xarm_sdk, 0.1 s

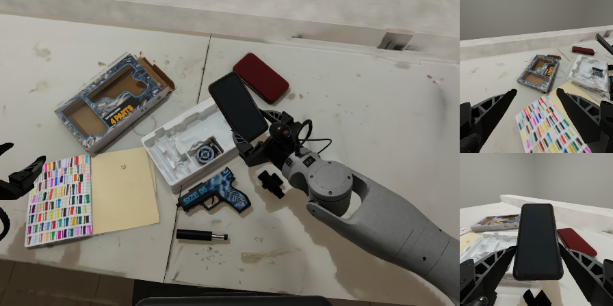R 458 -42 104, 74 57 -36, 60 -80 -1, 80. L 357 419 164, 76 -28 -59, -36 -93 -2, 82. Camera 107 0 806, 36 0 -93, 0 -100 0
right.set_servo_cartesian([458.0, -42.1, 103.7, -177.8, -69.1, 34.9])
right.set_gripper_position(824)
left.set_servo_cartesian([356.8, 419.1, 163.8, -177.8, -54.1, -22.8])
left.set_gripper_position(850)

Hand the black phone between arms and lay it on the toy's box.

right.set_servo_cartesian([457.7, -37.6, 104.0, -178.0, -69.1, 36.1])
right.set_gripper_position(634)
